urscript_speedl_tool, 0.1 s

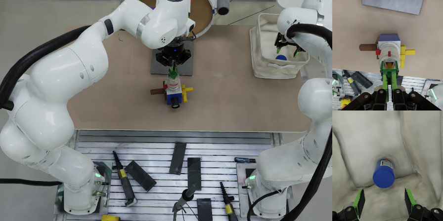R 525 1037 763, 0 100 -1, 96 0 -27, 69. L 16 923 610, 0 100 -5, 99 0 13, 7. Camera 1165, -1 91 42, 100 1 0

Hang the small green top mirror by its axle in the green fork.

speedl(in_tool([0.000, 0.000, 0.000, 0.00, 0.00, 0.00]), a=5) # right
rq_move(52) # right
speedl(in_tool([0.004, 0.011, 0.000, -0.07, -0.03, -0.07]), a=5) # left
rq_move(194) # left
